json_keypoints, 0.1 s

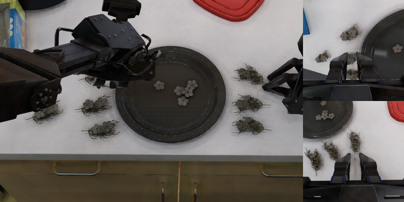R 502 -195 18, 35 65 -67, 88 -48 0, 21. L 478 136 49, 21 30 -93, 9 -95 -29, 19. Camera -1 -1 852, 48 5 -88, 3 -100 -4
{"right": {"points": [459.8, -273.3, 98.8, 484.2, -185.4, 18.2, 519.8, -204.8, 18.1]}, "left": {"points": [452.9, 99.6, 160.9, 479.6, 117.2, 43.6, 476.2, 154.7, 55.0]}}

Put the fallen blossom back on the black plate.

{"right": {"points": [459.8, -273.3, 98.8, 484.5, -185.6, 18.2, 519.5, -204.6, 18.1]}, "left": {"points": [430.4, 82.4, 166.6, 477.5, 102.7, 56.9, 477.7, 133.2, 67.4]}}
